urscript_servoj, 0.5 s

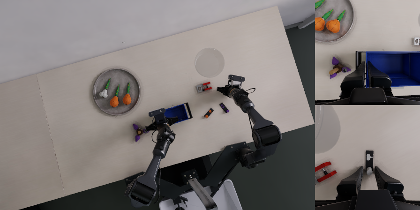R joints -6 112 -55 -16 27 42, 361 -332 18, 22 -11 -97, -47 -88 0, 33. L joints -43 104 -66 17 44 -55, 317 83 116, 34 1 -94, 3 -100 0, 6. Camera 339 94 1481, 4 -1 -100, -28 -96 0
servoj([-0.1102, 1.9506, -0.9598, -0.2744, 0.4697, 0.7289]) # right
rq_move(171) # right
servoj([-0.7550, 1.8149, -1.1533, 0.3002, 0.7764, -0.9530]) # left
rq_move(239) # left

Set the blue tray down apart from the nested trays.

servoj([-0.1102, 1.9506, -0.9564, -0.2761, 0.4697, 0.7298]) # right
rq_move(255) # right
servoj([-0.7519, 1.8155, -1.1505, 0.3002, 0.7727, -0.9522]) # left
rq_move(255) # left
